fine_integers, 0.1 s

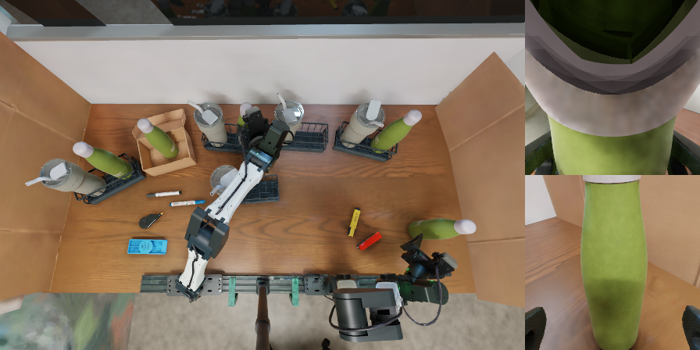R 134 -555 160, 71 -68 -21, -69 -72 -1, 90. L 557 54 215, 81 42 -40, 44 -90 -4, 64. Camera 149 2 981, 27 0 -96, 0 -100 0
13420,-55471,15980,19751,-8070,16093,8969,55682,5447,21459,-23618,-5163,-15239,6400

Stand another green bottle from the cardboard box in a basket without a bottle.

13426,-55463,15974,19764,-8069,16108,9080,55648,5362,20554,-23816,-4946,-14905,2912
